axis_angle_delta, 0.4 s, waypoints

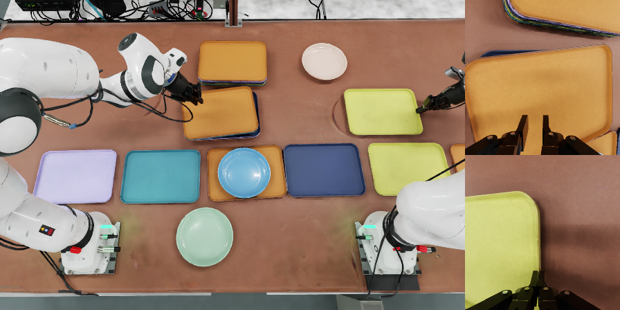R 484 -760 30, 1 44 -90, 1 -90 -44, 4. L 476 149 119, 2 -45 -89, 2 -89 45, 21. Camera -102 10 1043, 36 1 -93, 0 -100 -1

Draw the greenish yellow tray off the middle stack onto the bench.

right position: -0.5 0.0 -0.5; rotation: -0.05 0.88 0.48 1.3; gripper: 0.0
left position: -0.9 0.7 0.5; rotation: 0.80 0.59 -0.08 1.4; gripper: 2.2
